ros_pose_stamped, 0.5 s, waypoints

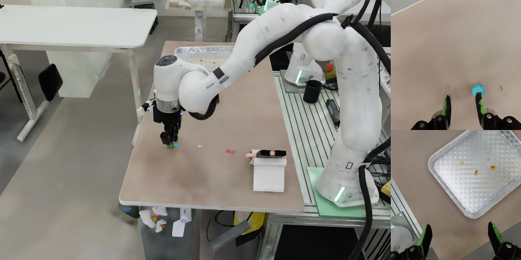R 320 -427 250, 26 35 -90, 88 -47 7, 87. L 622 361 36, -1 0 -100, -29 -96 0, 41. Camera 484 1274 869, 4 -77 -64, -100 -6 0
right_pose: {position: {x: 0.3196, y: -0.4274, z: 0.2505}, orientation: {x: -0.831, y: -0.510, z: -0.205, w: 0.083}}
right_gripper: {position: 0.0872}
left_pose: {position: {x: 0.6215, y: 0.3610, z: 0.0357}, orientation: {x: -0.989, y: 0.146, z: 0.003, w: 0.000}}
left_gripper: {position: 0.0407}

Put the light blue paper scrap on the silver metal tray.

right_pose: {position: {x: 0.3198, y: -0.4273, z: 0.2504}, orientation: {x: -0.831, y: -0.510, z: -0.206, w: 0.083}}
left_pose: {position: {x: 0.6131, y: 0.3333, z: 0.0453}, orientation: {x: -0.993, y: 0.120, z: 0.003, w: 0.001}}
left_gripper: {position: 0.0400}
